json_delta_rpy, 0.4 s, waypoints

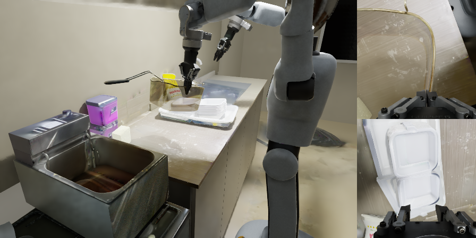R 423 -240 496, 39 20 -90, 10 96 26, 40. L 396 230 421, 8 1 -100, -92 37 -7, 3. Camera 10 1097 685, 41 -83 -37, -90 -44 0

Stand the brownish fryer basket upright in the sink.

{"right": {"position": {"x": 1.1, "y": 88.4, "z": 9.1}, "rotation": {"roll": -5.4, "pitch": -4.5, "yaw": 14.4}, "grip": 0.38}, "left": {"position": {"x": 14.5, "y": -69.7, "z": -5.1}, "rotation": {"roll": 3.9, "pitch": -1.2, "yaw": -27.3}, "grip": 0.00}}
